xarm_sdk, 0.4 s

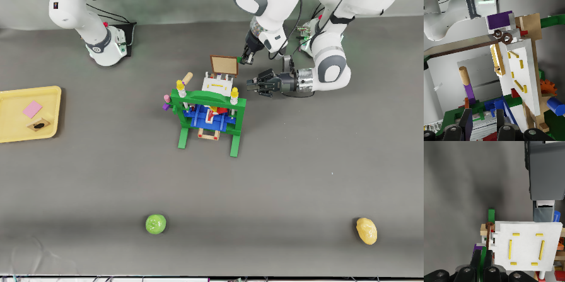R 228 126 240, -5 -28 -96, 98 -18 0, 4. L 303 156 181, -1 -99 -14, 20 14 -97, 26. Camera 827 39 1061, -32 -4 -95, 0 100 -4
right.set_servo_cartesian([227.9, 126.1, 239.8, 179.8, 16.6, 79.9])
right.set_gripper_position(44)
left.set_servo_cartesian([303.3, 155.8, 180.8, -98.3, 11.2, 177.6])
left.set_gripper_position(257)

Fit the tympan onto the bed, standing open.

right.set_gripper_position(2)
left.set_servo_cartesian([306.4, 154.1, 186.7, -96.4, 32.8, 174.4])
